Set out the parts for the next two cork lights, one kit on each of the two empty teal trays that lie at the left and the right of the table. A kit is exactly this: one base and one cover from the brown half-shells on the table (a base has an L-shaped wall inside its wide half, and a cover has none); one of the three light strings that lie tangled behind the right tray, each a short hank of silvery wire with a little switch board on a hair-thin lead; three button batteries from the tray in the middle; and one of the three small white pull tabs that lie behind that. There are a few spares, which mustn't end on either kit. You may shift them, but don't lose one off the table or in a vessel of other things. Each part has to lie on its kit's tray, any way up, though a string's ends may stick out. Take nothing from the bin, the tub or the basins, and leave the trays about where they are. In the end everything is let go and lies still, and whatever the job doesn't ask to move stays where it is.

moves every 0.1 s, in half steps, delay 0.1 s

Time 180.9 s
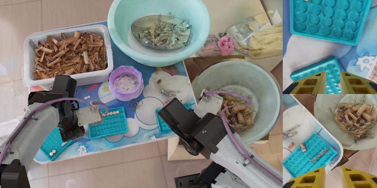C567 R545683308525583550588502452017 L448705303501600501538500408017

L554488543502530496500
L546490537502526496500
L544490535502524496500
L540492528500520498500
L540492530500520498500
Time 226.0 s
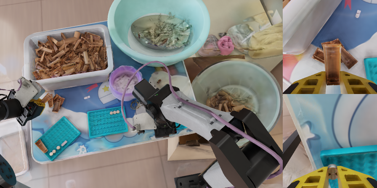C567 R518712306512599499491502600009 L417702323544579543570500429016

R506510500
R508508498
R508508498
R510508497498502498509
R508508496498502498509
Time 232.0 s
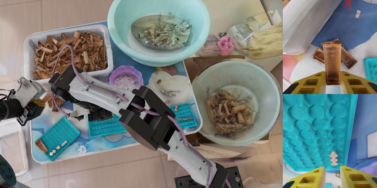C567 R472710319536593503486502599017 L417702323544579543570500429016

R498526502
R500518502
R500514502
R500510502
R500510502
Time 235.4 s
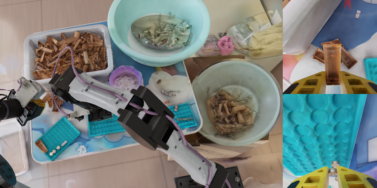C567 R471711320536593503486502599009 L417702323544579543570500429016

R498470500
R498474502
R498480500
R498484500
R498488502
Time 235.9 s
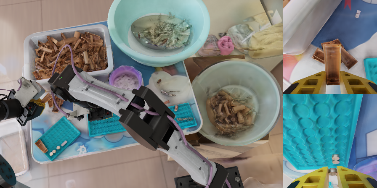C567 R472708319536593503486502599009 L417702323544579543570500429016

R498496502
hold
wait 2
R519504487
R538504474500502500500
R562504462500504500500
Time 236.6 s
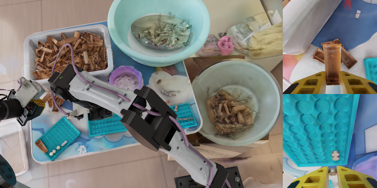C567 R473707319536593504486502599009 L417702323544579543570500429016

R567502460500506502500
R558506465502508506500
R558510469502510506500
R562514470502510506500
R560514475502510504500
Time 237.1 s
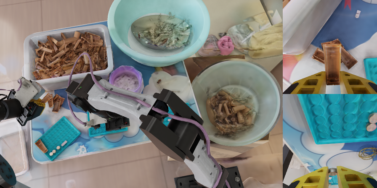C567 R488705310538593503488502599009 L417702323544579543570500429016

R563512480502512504500
R567512482502512504500
R557514485500510504500
R561512488498510502500
R563512490500510504500
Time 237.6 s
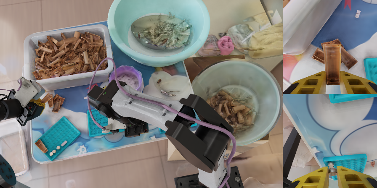C567 R502705306537593501494501600009 L417702323544579543570500429016

R575516490498510502500
R579516493498508502500
R566518504
R558522507498502500500
R538522508
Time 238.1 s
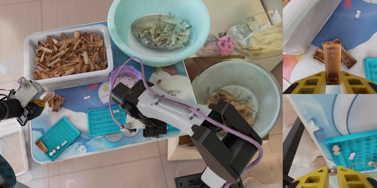C567 R516705305535594498502501600009 L417702323544579543570500429016

R529526510
R525528510498498498500
R527530510
R521530509
R516530507
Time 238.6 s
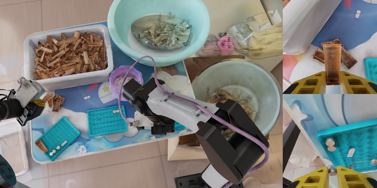C567 R522707307535594497504502600009 L417702323544579543570500429016

R512530505
R512530503
R512532501
R510534499
R510532499
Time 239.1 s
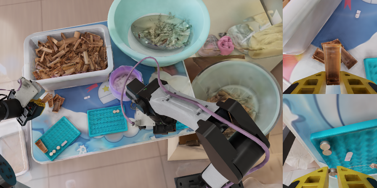C567 R523710308534594499503500600009 L417702323544579543570500429016

R510528497496498496500
R510524497496500494500
R512524495494500494500
R512522495494500494500
R512522493494500494509
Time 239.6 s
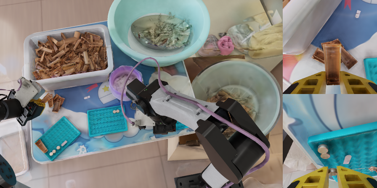C567 R522711309533594499503499600009 L417702323544579543570500429016

R510520495496498494509
R506512496498498496506
R502504500
hold
hold
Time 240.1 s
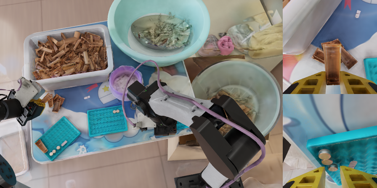C567 R524713308535593498503501600017 L417702323544579543570500429016

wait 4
R496488502502500502500 L523502491500498500500
R492478508504500504500 L545504485500494500500
R502468508504502504500 L570502476500488502500
R510458509504504504500 L573488480504480506500
R515452509504506506500 L563482490505474510500
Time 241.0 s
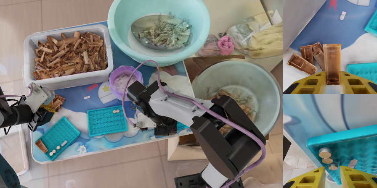C567 R524713308536593498503501600017 L427705318546579540570495429016

R525448512506508508500 L556486495503468512500
R533450514506508508500 L554492497501464512500
R537450514508508508500 L556494495499462510500
R527462510506506506500 L530492506501466510500
R529464510506506506500 L529490510503462510500
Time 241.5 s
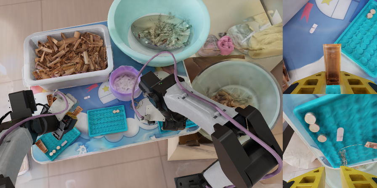C567 R530705311531595499509498600017 L445704312540581542577495437016

R535464510506506508500 L537492510503460510500
R545458515507508510500 L556494501503458510500
R531464510508506508500 L533490510506462508500
R532466508508504508500 L527488516506458508500
R533468510508506508500 L533488518506454508500
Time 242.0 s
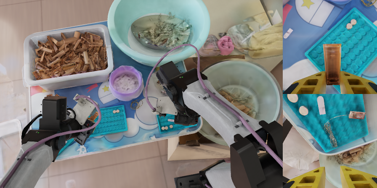C567 R538700314528596502516494599017 L458705308531585543585496447016

R543462515509510513500 L555488511506454508500
R529468512507506510500 L535484514510460507500
R527466512507506510500 L531482520510454505500
R527464516509506513500 L539482524510452505500
R537456522515510515500 L561480524510452505500
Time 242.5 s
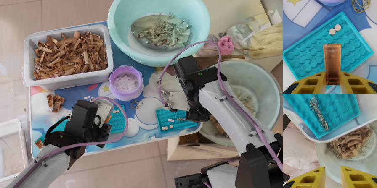C567 R547696315525597503522492597017 L471706304522588543592497460016

R542450529519512515500 L571478526510450505500
R542448531519510515500 L566478528510446505500
R536452530517508515500 L554480527510448505500
R540450530519510515500 L553484525508448502500
R542448531521510515500 L555486523508450504500
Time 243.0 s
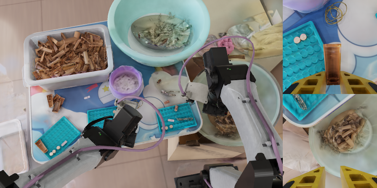C567 R558689319521598507534486593017 L489706304512589543597498477016

R536452528521508515500 L545486523508456504500
R540448532523508513500 L549488523508458504500
R546444537525510514500 L549488523508458504500
R534450534523508511500 L537490522508466504500
R538450536523508511500 L537492520508468504500
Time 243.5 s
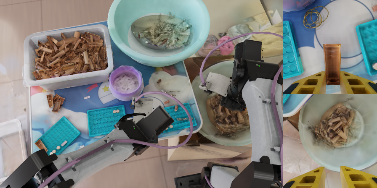C567 R570683323517598513545481587017 L504706304503591542600498496016

R540454536521508511500 L535494520508468506500
R550450539523510511500 L547498525508468506500
R552450541523510509500 L549502525508472506500
R530462534519504509500 L523498521510476507500
R524464533518502507500 L513500523510480509500
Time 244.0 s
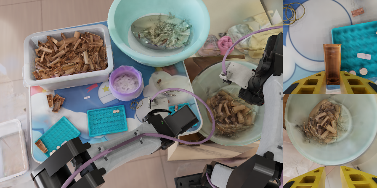C567 R580676326515597520554475581017 L516708306498592539599498510016

R522466533518502507500 L509502523510482509500
R522466531518504505500 L511502525512486509500
R522468529516502505500 L507504522512488507500
R518470527514500505500 L501504522512492507500
R518470527514500505500 L501502524514492507500
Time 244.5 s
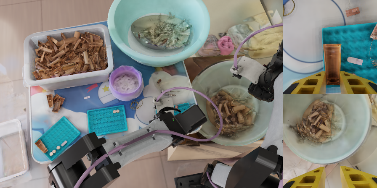C567 R586673329514596523557473578017 L520710306495593538599499517016

R513472525514500505500 L503500524514494507500
R511474523512500505500 L503500524514494507500
R511474523512498503500 L501498524514496505500
R513474523510498503500 L499502524514496505500
R511476521510498503500 L497504522514496505500
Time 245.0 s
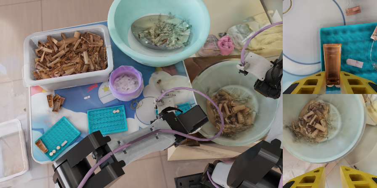C567 R589671331513596524558473577017 L521712307494592538598499518016

R505478518510498503500 L497502522512496507500
R501480516510498503500 L495502520512496507500
R497482516510498503500 L495502518512496507500
R499480516512500503500 L495502518512496507500
R499480518512500503500 L495502518512496507514
